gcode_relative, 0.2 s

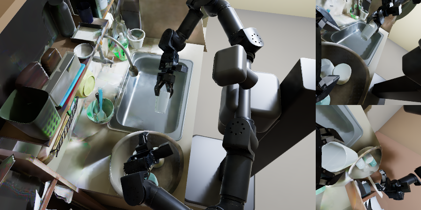R 348 -42 318, 0 87 -50, 69 36 63, 70. L 343 240 347, -9 -71 -70, -55 62 -56, 107. Camera 237 624 1336, 11 -51 -85, -98 -21 0

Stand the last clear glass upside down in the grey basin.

T1 G91 G1 X0.7 Y15.2 Z16.1 A5.4 B0.2 C0.4 S53.0
T2 G91 G1 X2.1 Y-20.6 Z11.9 A-7.5 B1.9 C1.8 S106.2
